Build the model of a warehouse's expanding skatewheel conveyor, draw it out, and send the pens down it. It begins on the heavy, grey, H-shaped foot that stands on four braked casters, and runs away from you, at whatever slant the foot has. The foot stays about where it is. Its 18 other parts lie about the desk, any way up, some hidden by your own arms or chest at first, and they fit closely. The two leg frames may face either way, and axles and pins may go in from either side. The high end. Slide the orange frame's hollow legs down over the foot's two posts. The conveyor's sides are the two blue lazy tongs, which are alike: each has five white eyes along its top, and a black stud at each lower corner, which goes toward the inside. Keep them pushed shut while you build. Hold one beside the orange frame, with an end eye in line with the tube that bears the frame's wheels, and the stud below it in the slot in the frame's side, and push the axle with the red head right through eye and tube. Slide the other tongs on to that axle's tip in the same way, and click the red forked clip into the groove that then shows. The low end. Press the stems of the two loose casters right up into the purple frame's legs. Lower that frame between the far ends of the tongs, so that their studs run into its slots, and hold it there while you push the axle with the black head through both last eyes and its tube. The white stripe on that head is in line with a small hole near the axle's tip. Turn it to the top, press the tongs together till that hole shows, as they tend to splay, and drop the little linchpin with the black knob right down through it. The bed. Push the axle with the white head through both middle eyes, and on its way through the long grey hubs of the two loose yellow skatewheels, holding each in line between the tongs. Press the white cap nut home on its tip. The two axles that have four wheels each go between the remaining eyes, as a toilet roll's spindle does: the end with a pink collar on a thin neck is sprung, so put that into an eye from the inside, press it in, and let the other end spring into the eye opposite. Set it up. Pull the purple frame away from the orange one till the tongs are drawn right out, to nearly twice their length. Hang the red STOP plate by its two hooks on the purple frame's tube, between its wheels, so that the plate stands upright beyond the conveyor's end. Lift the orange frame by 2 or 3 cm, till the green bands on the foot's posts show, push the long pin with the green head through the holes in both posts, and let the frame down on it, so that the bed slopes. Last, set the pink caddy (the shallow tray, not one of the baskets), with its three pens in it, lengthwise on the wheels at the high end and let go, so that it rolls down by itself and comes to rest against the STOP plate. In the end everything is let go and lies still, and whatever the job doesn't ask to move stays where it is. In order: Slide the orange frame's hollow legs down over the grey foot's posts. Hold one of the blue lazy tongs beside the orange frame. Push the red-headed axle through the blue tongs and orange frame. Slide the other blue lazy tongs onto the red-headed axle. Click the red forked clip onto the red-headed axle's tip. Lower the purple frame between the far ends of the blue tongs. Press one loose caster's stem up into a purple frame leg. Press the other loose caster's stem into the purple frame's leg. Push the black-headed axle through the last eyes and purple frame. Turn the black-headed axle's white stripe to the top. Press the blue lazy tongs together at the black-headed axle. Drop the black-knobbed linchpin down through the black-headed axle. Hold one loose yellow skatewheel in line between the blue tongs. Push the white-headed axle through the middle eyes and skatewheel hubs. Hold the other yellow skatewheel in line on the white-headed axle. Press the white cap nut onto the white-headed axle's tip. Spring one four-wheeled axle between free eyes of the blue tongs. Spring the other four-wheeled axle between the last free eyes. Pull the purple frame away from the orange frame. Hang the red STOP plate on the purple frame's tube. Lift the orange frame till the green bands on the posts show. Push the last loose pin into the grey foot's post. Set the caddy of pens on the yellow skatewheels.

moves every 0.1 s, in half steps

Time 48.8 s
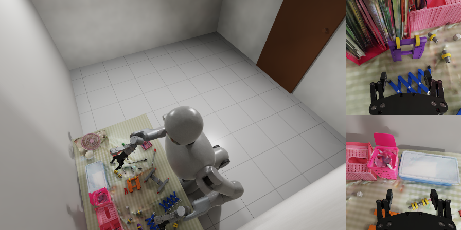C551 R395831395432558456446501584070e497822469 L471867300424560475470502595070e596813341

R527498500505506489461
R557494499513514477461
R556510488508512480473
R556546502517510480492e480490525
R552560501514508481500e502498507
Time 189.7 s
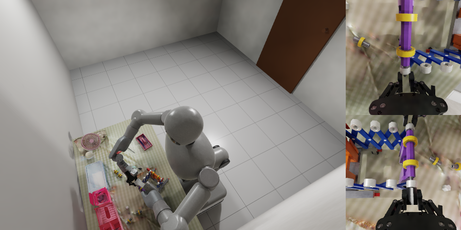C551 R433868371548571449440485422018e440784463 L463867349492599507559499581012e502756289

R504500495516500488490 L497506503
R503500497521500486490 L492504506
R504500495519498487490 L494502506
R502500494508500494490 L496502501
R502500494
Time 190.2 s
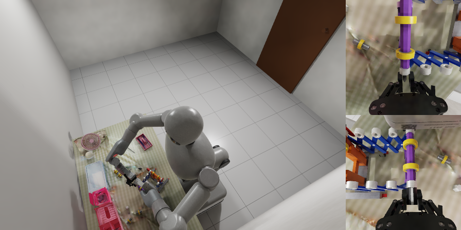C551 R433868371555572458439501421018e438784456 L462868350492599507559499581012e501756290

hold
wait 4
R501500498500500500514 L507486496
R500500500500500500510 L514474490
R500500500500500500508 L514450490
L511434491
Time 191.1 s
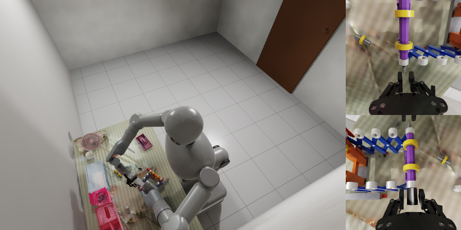C551 R434868371555572458439501421027e438784456 L464861349492599507559499581012e504753288

Re493484496 L504450495
R481478513e488472505 L497492474509494492500
R463456526 L498520451518490482500
R469466518 L496518457512490489500
R504480526502496513494 L501516463510490488500
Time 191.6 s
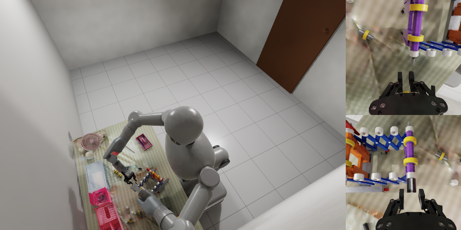C551 R430863375554574459439501421026e437778459 L463859342499599516555487582012e509752283

R535482544508490521494 L502520461514492481500
R530482547509492519500e500452554 L497520455511490485500e502500499
R528484546510490522500e504452549 L498524453513490485500e500502500
R531488557514488529500 L496526444517490480500
R531494557512488531500 L494530438520486477500
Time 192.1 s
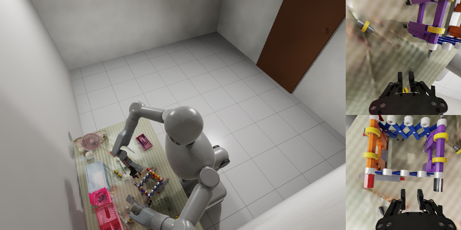C551 R439861387539588472447496415022e438769472 L461864331512594532545466583012e509754283

R525500554512486531500 L496532438520486477500
R520508550513486531500 L500522460510490486500
R515512546513488531500 L503512484
R511520545514488529500 L506502502
R509526545514488529500 L506502502
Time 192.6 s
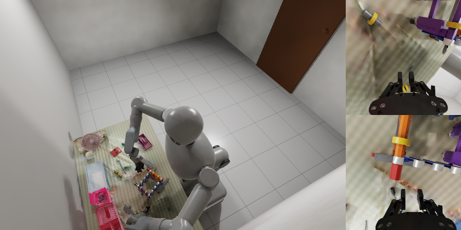C551 R442865400514598487459494409022e440765479 L460867325517591539538458582012e508757284

R507532544514488529500 L506502502
R507536544514486529500 L504502501
R502544540514486529500 L506502502e506508495
R503552539514486529500 L506502500e507508496
R496558534515488527500 L506500500
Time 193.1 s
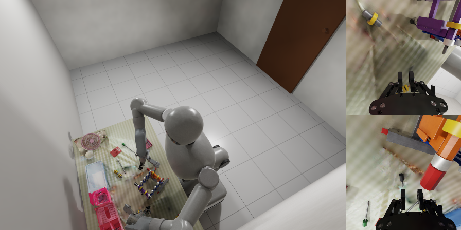C551 R440875410485599499471495404022e439767477 L460867325517591539538458582012e508758284

R496556528512490522500 L506500500
R492546519510492516500 L504500501
R493538515509494511500 L504500501
R488532511507494512500 L504502501
R491528510505496510500 L504502501
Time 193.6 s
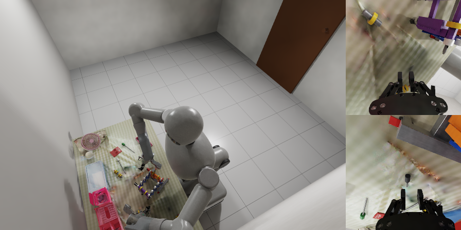C551 R438885414471596505477498403022e438772470 L460867325517591539538458582012e508758284

R493524508505498506500 L504500501
R492518506503498505500e505518497 L504500501
R492516506503498505500e506518500 L504500501
R496516507503498505500 L504500499
R494514505503498505500 L504500499
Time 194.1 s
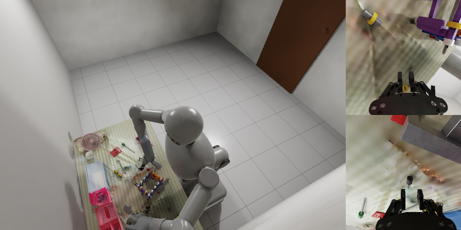C551 R436889415466594506480499402022e438776468 L460867325517591539538458582012e508758284

R494514505503498505500 L504500501
R495510503
R499506502 L504500501
hold
hold
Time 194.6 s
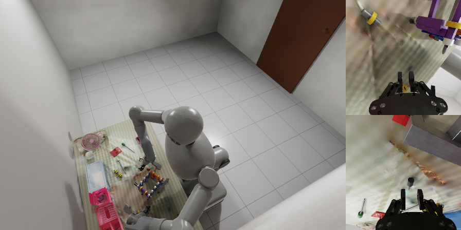C551 R436891416464593507480499402022e438777467 L461867325518590539538457582012e508758284

hold
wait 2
R491518501500504500500
R482530503502508501500
R487526502502508501500
R490522499500506500500
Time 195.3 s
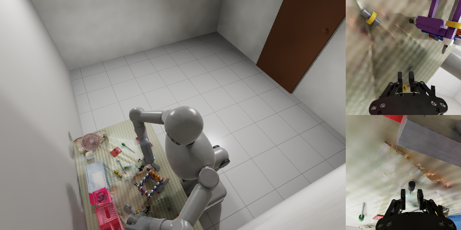C551 R433896417464593509476500403022e439780465 L461867325518590539537457582012e508758284

R492520500
R492516500500504500500
R494514500
R496510499
R498510501
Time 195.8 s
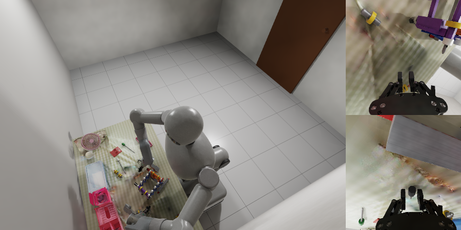C551 R431899417464593510474500403022e439782464 L461867325518590539537457582012e508758284

R496512499
R496514501
R498508499498502499478
R500502500500502500478
R502500501501502498489
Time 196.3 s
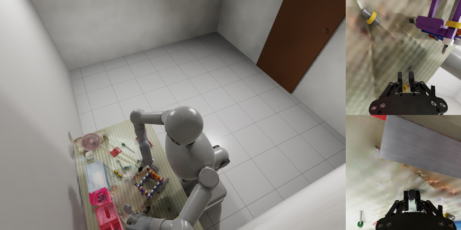C551 R430901417464593510473500404012e440783464 L461867325518590539537457582012e508758284

R502500501501500498489
R500500500500500500488
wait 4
R500474500
R499448502
R488418513499500498490
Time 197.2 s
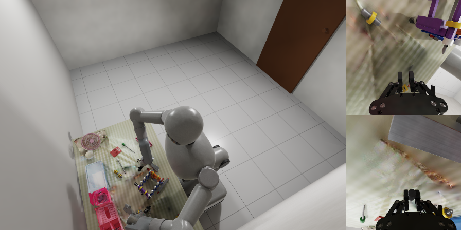C551 R431895417465593510474501404012e439779467 L461867325518590539537457582012e508758284

R482404524497502497490
R476396530495504496490
R480396530496502493490
R483388522493504488490
R484382510488506484490
